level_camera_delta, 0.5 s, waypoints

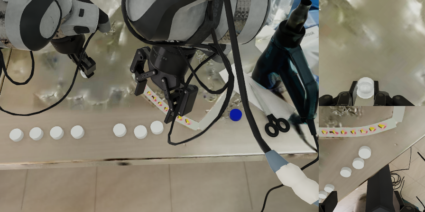R -71 575 303, -35 88 -32, 67 0 -74, 87. L -265 682 482, 1 100 0, 67 -1 -74, 29. Camera 700, -9 88 47, 99 10 0

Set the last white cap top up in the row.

R463482509499505543501 L504444469499499457471
